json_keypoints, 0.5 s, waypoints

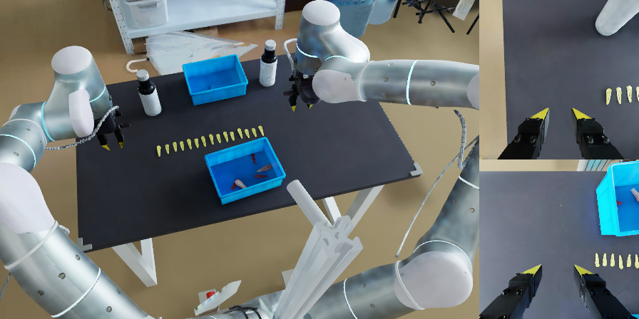R 645 -262 131, 0 0 -100, 2 100 0, 49. L 661 380 95, -1 0 -100, -3 -100 0, 33. Camera -108 146 1091, 52 -13 -85, -25 -97 0
{"right": {"points": [644.6, -262.3, 250.6, 644.0, -297.1, 130.6, 645.4, -227.7, 130.6]}, "left": {"points": [661.8, 380.5, 215.3, 660.0, 353.8, 95.4, 661.6, 407.2, 95.3]}}

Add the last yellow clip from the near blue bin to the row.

{"right": {"points": [644.7, -262.1, 250.5, 643.9, -297.1, 130.5, 645.3, -227.6, 130.4]}, "left": {"points": [655.4, 433.5, 221.2, 654.6, 406.4, 101.2, 655.0, 460.4, 101.1]}}
